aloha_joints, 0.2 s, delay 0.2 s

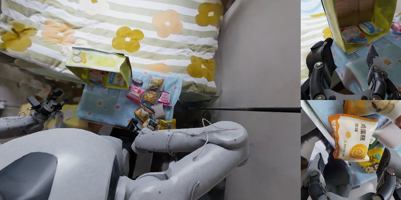R joints -1 -39 -55 -140 -48 40 63, 145 -213 80, 16 -6 -98, 92 -35 17, 97. L joints 84 -17 -10 -84 35 4 80, 239 350 147, 84 -54 1, -54 -84 1, 55. Camera 215 -202 868, 14 3 -99, 19 -98 0
[1.464, -0.300, -0.177, -1.463, 0.615, 0.077, 1.398, 0.46, -0.020, -0.682, -0.951, -2.439, -0.831, 0.700, 1.095, 0.80]

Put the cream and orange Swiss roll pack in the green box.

[1.464, -0.300, -0.177, -1.463, 0.615, 0.077, 1.398, 0.46, -0.060, -0.679, -0.939, -2.402, -0.865, 0.670, 1.092, 0.80]
